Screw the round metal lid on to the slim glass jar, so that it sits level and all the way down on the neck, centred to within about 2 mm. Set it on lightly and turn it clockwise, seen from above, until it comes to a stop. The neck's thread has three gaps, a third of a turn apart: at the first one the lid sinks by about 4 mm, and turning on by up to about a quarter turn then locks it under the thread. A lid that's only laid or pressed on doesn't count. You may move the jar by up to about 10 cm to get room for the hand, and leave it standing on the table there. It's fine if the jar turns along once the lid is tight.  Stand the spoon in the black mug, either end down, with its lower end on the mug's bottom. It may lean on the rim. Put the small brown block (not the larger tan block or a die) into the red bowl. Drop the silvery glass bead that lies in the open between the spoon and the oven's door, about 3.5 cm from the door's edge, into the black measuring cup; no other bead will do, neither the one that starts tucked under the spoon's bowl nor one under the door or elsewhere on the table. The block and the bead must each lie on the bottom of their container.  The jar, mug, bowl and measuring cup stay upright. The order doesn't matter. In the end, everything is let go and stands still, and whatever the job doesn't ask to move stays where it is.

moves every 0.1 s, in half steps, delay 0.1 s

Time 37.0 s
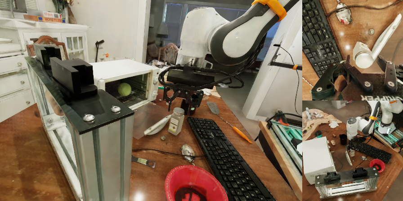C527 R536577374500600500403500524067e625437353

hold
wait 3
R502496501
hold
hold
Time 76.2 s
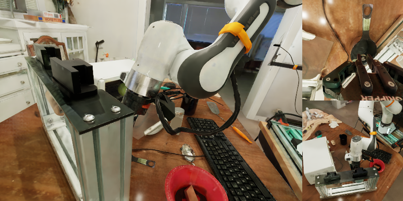C527 R487584331471594481482475405017e600462365

R494528487509474501490
R490534486509474501490
R486538488507482500490
R486540493504490501490
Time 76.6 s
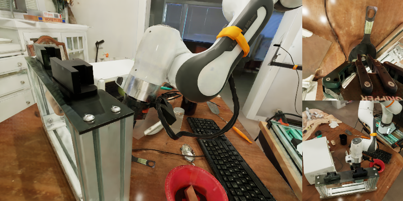C527 R487588329474595481492478403017e598464364

R487530498503494502490
R488518504505496503490
R490508508505498503514
R492500509505498503512
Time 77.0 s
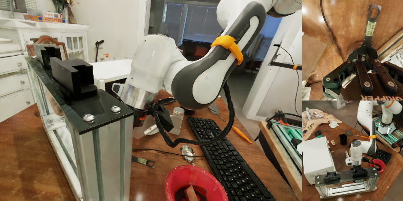C527 R486592327475595480495478403017e596468365

R493498507505498503512
R494498508505498503500
R504474512
R513450516
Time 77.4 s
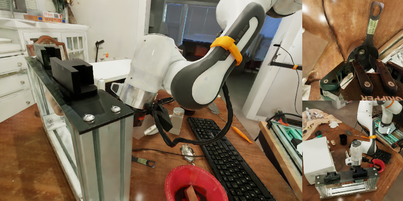C527 R485592328475595480496479402030e596468365

R530424520501504498500
R548404525501508496500
R572402526496520485500
R587410524491532477500
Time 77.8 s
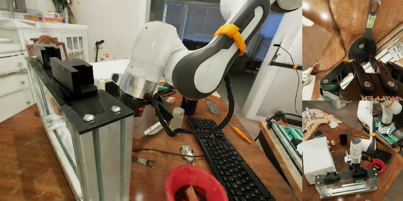C527 R485584330473595481495480402030e599464365

R599422520489542473500
R603430518488546471500
R607438516488548471500
R607442516489548469500
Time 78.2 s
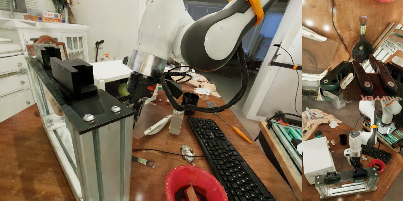C527 R494573333481596481476477406030e607454365

R609448517489548469500
R612454519488548471500
R614470520488550471500
R617482522488550471500
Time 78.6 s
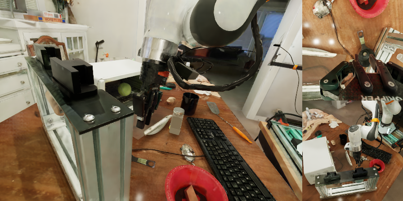C527 R505566336490597478453476415030e614447364

R617500522489550469500
R614514520489550469500
R606528517489550469500
R603538515488550471500
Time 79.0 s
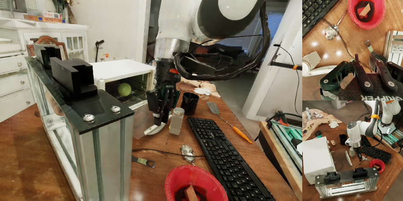C527 R517566339499597474432480429030e620442363

R595546515488550471500
R593548516488550471500
R590550516489550469500
R584548515488550471500
